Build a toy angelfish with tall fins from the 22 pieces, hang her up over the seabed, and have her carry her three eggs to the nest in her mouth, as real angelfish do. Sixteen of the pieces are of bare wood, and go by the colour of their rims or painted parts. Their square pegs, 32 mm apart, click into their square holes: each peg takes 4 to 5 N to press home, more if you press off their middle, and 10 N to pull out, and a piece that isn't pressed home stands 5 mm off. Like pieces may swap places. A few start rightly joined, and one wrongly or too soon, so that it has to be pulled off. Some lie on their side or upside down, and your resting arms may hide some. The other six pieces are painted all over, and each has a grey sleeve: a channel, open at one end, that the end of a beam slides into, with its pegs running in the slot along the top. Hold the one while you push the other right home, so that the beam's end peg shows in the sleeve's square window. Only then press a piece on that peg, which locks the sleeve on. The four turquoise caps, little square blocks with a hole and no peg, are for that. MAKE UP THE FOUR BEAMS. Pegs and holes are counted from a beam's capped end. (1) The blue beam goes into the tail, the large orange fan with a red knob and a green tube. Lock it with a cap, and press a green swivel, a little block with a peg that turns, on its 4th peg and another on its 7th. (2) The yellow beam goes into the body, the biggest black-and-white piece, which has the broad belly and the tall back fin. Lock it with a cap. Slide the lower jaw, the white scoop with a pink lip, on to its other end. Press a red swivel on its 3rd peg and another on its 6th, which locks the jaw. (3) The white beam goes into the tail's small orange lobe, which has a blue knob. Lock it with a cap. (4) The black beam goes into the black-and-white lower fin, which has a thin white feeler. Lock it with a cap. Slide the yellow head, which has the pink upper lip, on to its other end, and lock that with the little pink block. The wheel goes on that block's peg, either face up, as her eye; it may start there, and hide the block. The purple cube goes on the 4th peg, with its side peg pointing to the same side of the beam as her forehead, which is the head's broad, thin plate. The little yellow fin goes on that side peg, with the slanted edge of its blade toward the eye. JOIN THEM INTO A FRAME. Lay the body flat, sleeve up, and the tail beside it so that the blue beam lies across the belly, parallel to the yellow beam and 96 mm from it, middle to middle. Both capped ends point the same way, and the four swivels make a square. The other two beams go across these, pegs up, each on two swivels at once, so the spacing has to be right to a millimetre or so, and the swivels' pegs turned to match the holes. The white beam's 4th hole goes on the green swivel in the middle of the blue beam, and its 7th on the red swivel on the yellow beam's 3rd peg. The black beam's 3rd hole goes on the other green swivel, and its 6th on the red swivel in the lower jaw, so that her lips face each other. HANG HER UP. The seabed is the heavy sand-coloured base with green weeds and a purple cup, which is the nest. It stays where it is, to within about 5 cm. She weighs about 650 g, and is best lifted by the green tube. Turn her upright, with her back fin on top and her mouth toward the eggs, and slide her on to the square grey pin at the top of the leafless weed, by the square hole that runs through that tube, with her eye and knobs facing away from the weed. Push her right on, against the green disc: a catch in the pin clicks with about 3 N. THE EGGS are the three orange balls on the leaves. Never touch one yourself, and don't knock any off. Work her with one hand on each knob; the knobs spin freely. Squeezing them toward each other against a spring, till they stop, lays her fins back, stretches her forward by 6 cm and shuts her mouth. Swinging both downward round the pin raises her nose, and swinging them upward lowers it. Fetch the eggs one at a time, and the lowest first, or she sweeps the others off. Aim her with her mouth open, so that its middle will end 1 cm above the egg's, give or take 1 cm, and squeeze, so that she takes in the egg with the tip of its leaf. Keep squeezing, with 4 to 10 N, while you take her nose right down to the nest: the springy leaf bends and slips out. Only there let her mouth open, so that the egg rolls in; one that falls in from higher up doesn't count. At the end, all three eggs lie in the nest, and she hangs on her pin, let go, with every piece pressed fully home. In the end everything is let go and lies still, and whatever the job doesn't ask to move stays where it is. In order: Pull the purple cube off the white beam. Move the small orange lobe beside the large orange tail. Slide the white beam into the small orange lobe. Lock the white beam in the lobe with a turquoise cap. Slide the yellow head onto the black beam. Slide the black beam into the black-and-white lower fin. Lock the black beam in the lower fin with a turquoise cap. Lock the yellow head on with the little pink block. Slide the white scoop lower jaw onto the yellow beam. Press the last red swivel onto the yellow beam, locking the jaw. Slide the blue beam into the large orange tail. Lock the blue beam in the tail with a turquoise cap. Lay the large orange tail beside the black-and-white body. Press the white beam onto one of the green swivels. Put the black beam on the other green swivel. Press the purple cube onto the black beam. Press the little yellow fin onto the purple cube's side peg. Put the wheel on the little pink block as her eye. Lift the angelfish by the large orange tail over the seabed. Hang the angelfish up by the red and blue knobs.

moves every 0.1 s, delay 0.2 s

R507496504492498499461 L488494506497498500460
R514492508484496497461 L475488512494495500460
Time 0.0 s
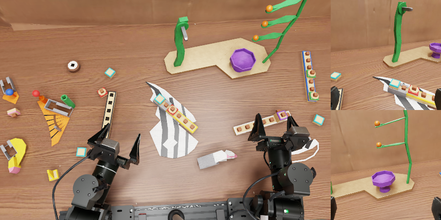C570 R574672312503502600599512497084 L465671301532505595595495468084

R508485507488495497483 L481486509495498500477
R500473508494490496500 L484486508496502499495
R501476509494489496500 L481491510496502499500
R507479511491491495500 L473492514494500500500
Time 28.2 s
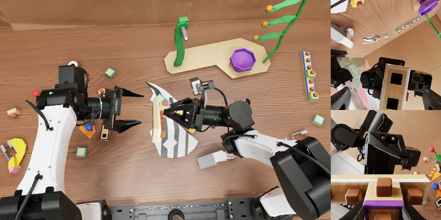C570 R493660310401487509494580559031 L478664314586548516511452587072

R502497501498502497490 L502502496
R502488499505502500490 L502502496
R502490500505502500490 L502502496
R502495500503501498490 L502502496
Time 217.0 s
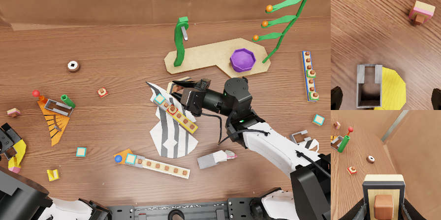C570 R499666332409513540525439575031 L359705300470587540575495566088

L500503495498498504500
L501506495498498504500
L502505495498498503500
L503507494498498502500
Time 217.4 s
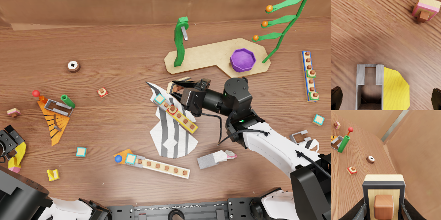C570 R499666332409513540525439575031 L359706300468586540575497566088

L502509494498498502500
L503511494497498502500
L503513494497498501500
L504512494497498501500
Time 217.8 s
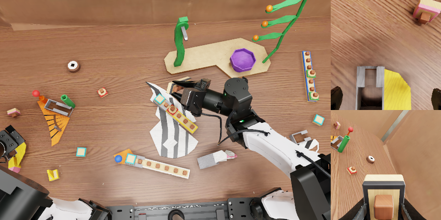C570 R499666332409513540525439575031 L359707300467585541575497566088

L504511493497498500500
L504509493497498500500
L503508494497498500500
L503507494497498501500
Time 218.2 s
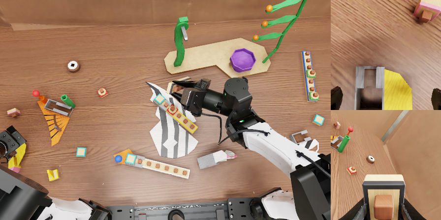C570 R499666332409513540525439575031 L359708300467585541575497566088

L503507494497498501500
L503507494497498501500
L503507494497498501500
L503507494497498501500
L502505495497498500500
L501502497
L500500498
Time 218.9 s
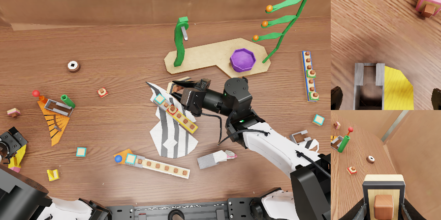C570 R499666332409513540525439575031 L360710299466586539574499567088

hold
hold
L500507499
L499513499
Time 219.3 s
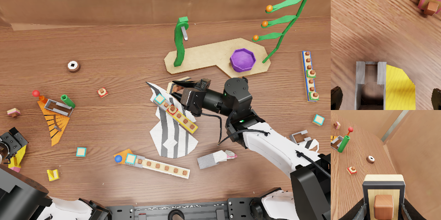C570 R499666332409513540525439575031 L360710299466586538574500567088

L499518499
L500518498499500498500
L501512498
L500509499
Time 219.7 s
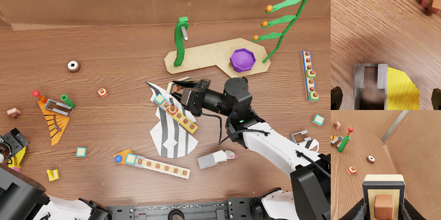C570 R499666332409513540525439575031 L359714299466586538574500567088

L500508499
L500510499
L501510498
L501509498
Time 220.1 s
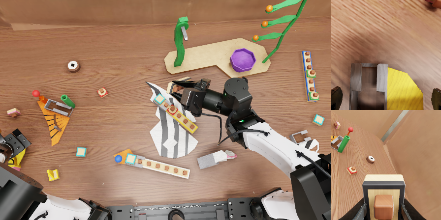C570 R499666332409513540525439575031 L359717299466586538574500567088

L501508498
L500506499
L500505499
L500503499
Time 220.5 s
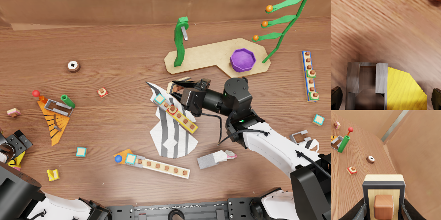C570 R499666332409513540525439575031 L359719299466586538574500567088

L500503499
L500502499
L500502499
L501503499
L501503499
L501503499
L501502499
L500502499
L500502499
L500502499
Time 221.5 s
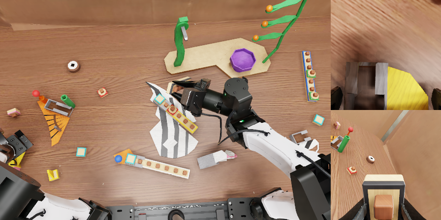C570 R499666332409513540525439575031 L359719299466586537574499567088

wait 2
L500501499501500500460
L500501500501501500460
L501500500500501500460
L502500501500501500460
L501500500500501500460
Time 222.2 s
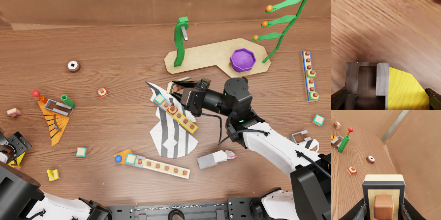C570 R499666332409513540525439575031 L359719299466586538574500567074

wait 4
R512493494499502501490 L499488502501501501490
R524487488498504503490 L496474503502502502490
R524483488493509507490 L494462505503503503490
R519482491489512510490 L488449509505503506490
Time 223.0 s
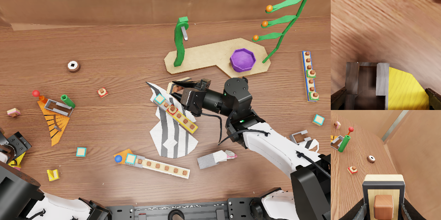C570 R501665331410513541526440576031 L360719298467587537575500567074

R514493496485513510490 L485437511506508509490
R516502499484514510490 L486431510507512511490
R514505499485513509490 L489430508507515512490
R513504498485513509490 L495432507507517511490
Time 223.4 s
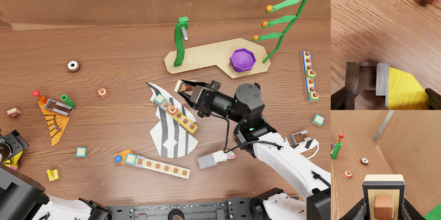C570 R506660330414509550540451577031 L360709299470587539579500562074

R514502498486513510490 L500433507506519511490
R514502497487512509490 L501437507506518511490
R514504498486512509490 L507438507507518511490
R513505498486513509490 L514440505507519511490
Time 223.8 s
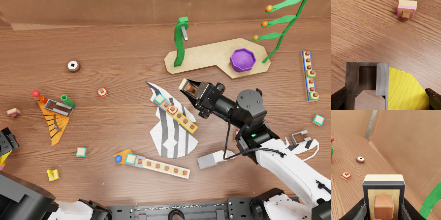C570 R509660330420510559553465577031 L362695299473585545588503547074

R513505497487512509490 L517443504507518510490
R514505498487512509490 L523451505507518510490
R514505498487512509490 L530459505507518510490
R513505497488512509490 L537467504506518509490
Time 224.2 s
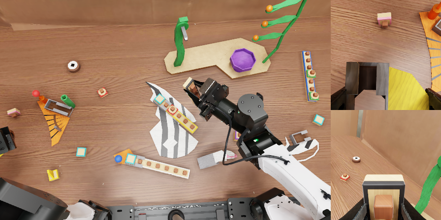C570 R512660330427513567565482574031 L370683299477582552595508530074

R514505497488512509490 L545480502505518507490
R515505497488512509490 L549489503504519506490
R515504497488513509490 L550493503504519505490
R511503497492510506490 L536492503503514504490
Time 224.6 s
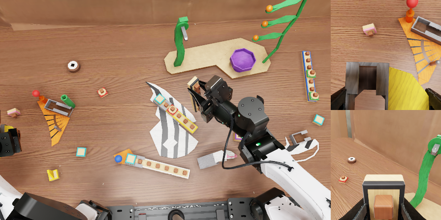C570 R515661330433516573573494568031 L381679299480580557598513515074

R512502498492510507490 L536490503504514504490
R513503498491510507490 L540491502504515505490
R514501498490511508490 L547491502504517505490
R514497498491512509490 L548489502505518505490
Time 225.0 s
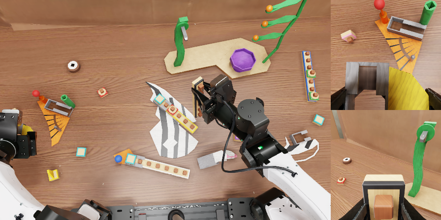C570 R518663330441522578580507559031 L394679300487578561598518498074

R513494499491512510490 L548491502505518505490
R513490500492512511490 L548492502504517505490
R512487501493513511490 L548492501504517505490
R512482502494513512490 L547493500504517505490
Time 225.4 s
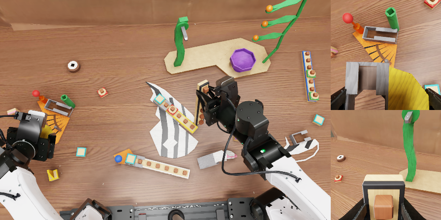C570 R522666329448529580585518549031 L408679301494577564596523482074

R512480502494513512490 L545494499503516505490
R512481502494513512490 L545495499503516505490
R512482502494513512490 L544496498503515505490
R511482502494513511490 L542497497502514505490
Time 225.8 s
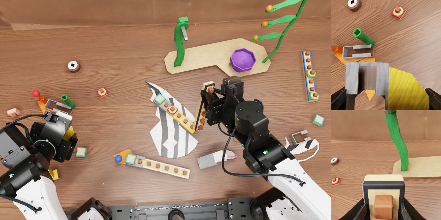C570 R525667329456535582589530535031 L423678302503574567589528464074

R511482502494513511490 L541497497502513505490
R511481502495513512490 L541497497501512505490
R511482502495512512490 L539497497501510505490
R512483501495512511490 L538497497502510505490
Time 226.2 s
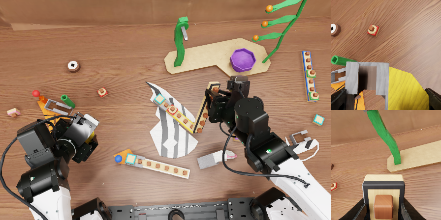C570 R529667329464543583590541518031 L442678303514574566575535445074

R512483502494513511490 L536497498502509505490
R513483503495514511490 L535496499503509504490
R514483504495514511490 L535495500503508504490
R514487503493514511490 L535496500503509504490
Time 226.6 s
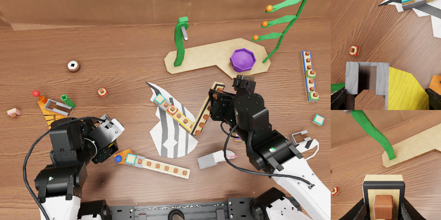C570 R531666328469549582588548505031 L455678302522574564564539433074

R514489503493513511490 L535496501503508505490
R514490505493514511490 L535496502503508505490
R514492505492514510490 L535495503503509505490
R513493504492514510490 L534492505504508504490
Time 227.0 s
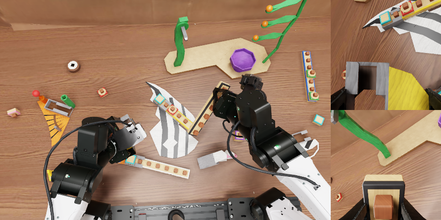C570 R534665327475556579582555487031 L471679301529575559546543423074

R515493504491515511490 L535492506505510503490
R517493504489517512490 L537493508507511503490
R513492505493513510490 L524491507506507501490
R511493504493513511490 L518490508505503501490
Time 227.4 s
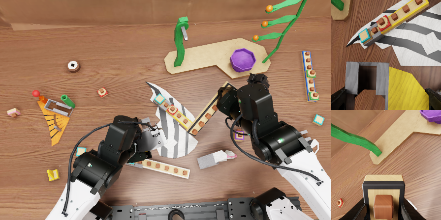C570 R539665327482565574575558468031 L484683301534577554532545416074

R511496502490514512490 L517487511505502500490
R512500503488516513490 L521486512505501499490
R510501503488516515490 L522484513505500498490
R506504502487517515490 L523483513505498498490
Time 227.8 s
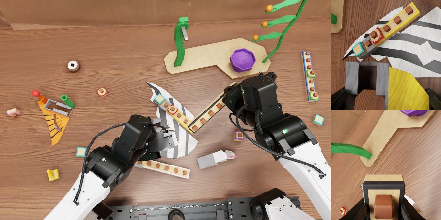C570 R542666327486572568565558452031 L489685302535578553527546415074

R502506502487517515490 L523482513504497497490
R499507503487517515490 L515482512504496497490
R500508502486518516490 L508482510504496496490
R500508502488517515490 L504482508504496496490
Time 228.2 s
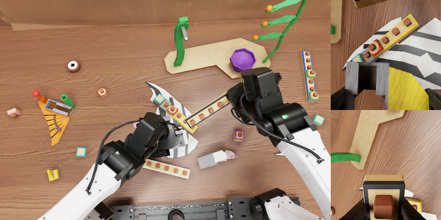C570 R544670327488581557549555432031 L495685304535578552524547415074

R499508503489516514490 L504482507504497496490
R499510502493511510490 L505483507504497496490
R499510502496507507490 L505483507504497497490
R500509501499504504490 L505483507504498497490
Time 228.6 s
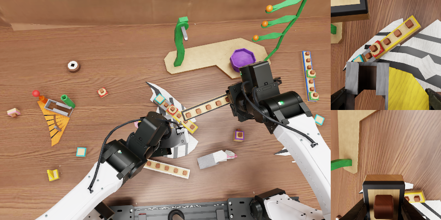C570 R544675327487587548531549418031 L495685305534577553525547415074

R501509501499502502490 L504483507504498497490
R503514498 L504483507503498496490
R503517497 L504483507504498496490
R503519496497501501490 L504483507504498496490
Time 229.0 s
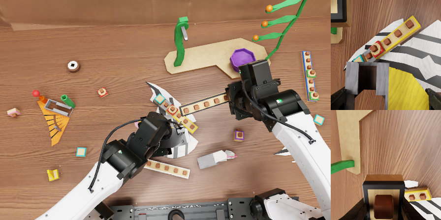C570 R543675329486586549528551419031 L495685305534577553525547416074

R503519496497501501490 L504483507504498497490
R503518496 L504483506503498497490
R503515496 L504483506503498497490
R503512496 L504483506503498497490
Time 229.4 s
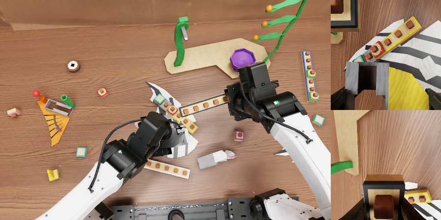C570 R543678329486586549528551418031 L495685305534577554526547416074

R503510497 L503485506503498497490
R503509497 L503485506503498497490
R503509497 L502488504502498497490
R503509497 L502489504502498498490
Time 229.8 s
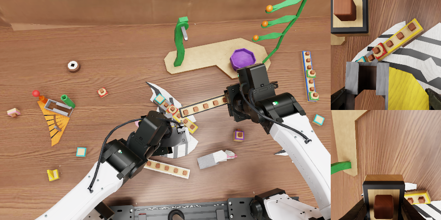C570 R543678329486586549527551418031 L496684305535576554526548416074

R503509497 L502489504502498498490
R503509497 L501489504502498498490
R503508497 L501490503502498498490
R502505498 L501490503502498498490
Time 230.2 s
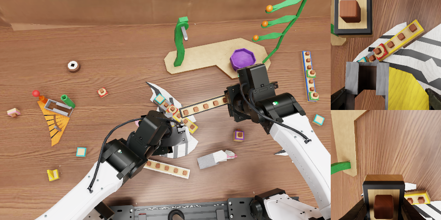C570 R544679328486587548527550418031 L496683306535576555526548416074

R501503499 L501491503502498498490
L501491503502498498490
L501491503502498498490
L501491503502498498490
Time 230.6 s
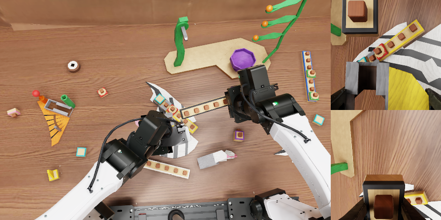C570 R544680328486587547527549417031 L496683306535576555526548416074

L501491503502498498490
L502491503
L502492502
L501494501
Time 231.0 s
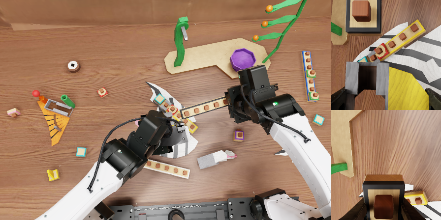C570 R544681328486587547526549417031 L496682306534576556528548417074

L500496500
L500496500
L501496500
L501496500
L501496500
L500496501
L500496501
L500496500
L500496500
L500496501
L503496502
L506497503
L508498503
L508501504501500499490
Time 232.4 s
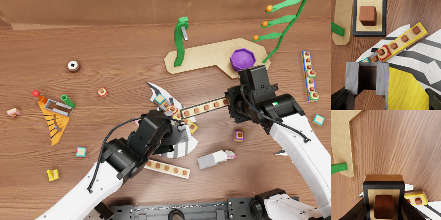C570 R544681328486587547526549417031 L497681307535575557529549418074

L508502504
L508503504
L506503503
L503501503
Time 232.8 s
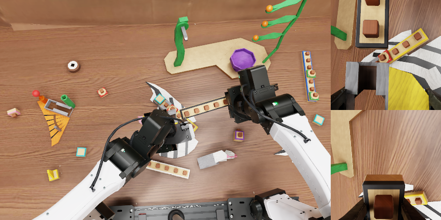C570 R544681328486587547526549417031 L499681307536574557529549418074

L502500502
L502499502
L502500502
L502500502
L501500502
L501500502
L501500502
L502500502
L502500502
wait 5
